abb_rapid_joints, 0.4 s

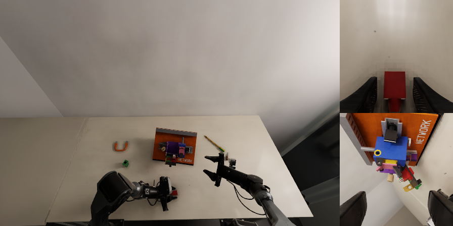R joints -8 70 -24 87 52 1, 265 -177 183, 57 69 -43, -67 9 -74, 70. L joints -44 112 -25 44 -47 -9, 169 -10 17, 11 -78 -61, -99 -15 0, 41. Camera -52 34 926, 67 -2 -74, -1 -100 2
T_ROB_R: MoveAbsJ [-8.0,69.7,-23.8,87.1,52.4,1.3], vmax, fine, tool0;
T_ROB_R: g_MoveTo 70.0;
T_ROB_L: MoveAbsJ [-43.7,112.0,-25.1,43.5,-47.1,-9.1], vmax, fine, tool0;
T_ROB_L: g_MoveTo 41.4;

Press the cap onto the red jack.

T_ROB_R: g_MoveTo 70.4;
T_ROB_L: MoveAbsJ [-43.6,111.8,-25.1,43.8,-47.2,-9.5], vmax, fine, tool0;
T_ROB_L: g_MoveTo 0.0;
